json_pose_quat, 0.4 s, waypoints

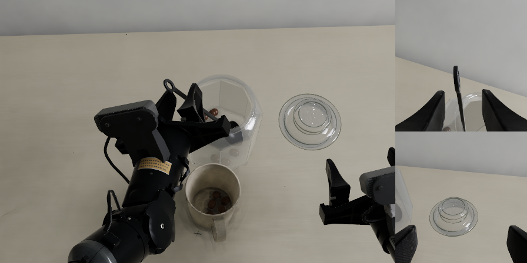R 431 -213 138, 89 18 -42, 20 -98 0, 82. L 518 34 163, 94 -19 -27, -4 -87 48, 34. Camera 155 6 861, 41 1 -91, 1 -100 0
{"right": {"position": [0.431, -0.213, 0.138], "rotation": [0.055, -0.839, -0.083, -0.535], "gripper": 0.082}, "left": {"position": [0.518, 0.034, 0.163], "rotation": [0.215, 0.786, 0.130, 0.564], "gripper": 0.034}}

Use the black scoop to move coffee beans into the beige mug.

{"right": {"position": [0.432, -0.213, 0.138], "rotation": [0.055, -0.839, -0.084, -0.535]}, "left": {"position": [0.442, 0.068, 0.177], "rotation": [0.206, 0.783, 0.147, 0.568], "gripper": 0.045}}
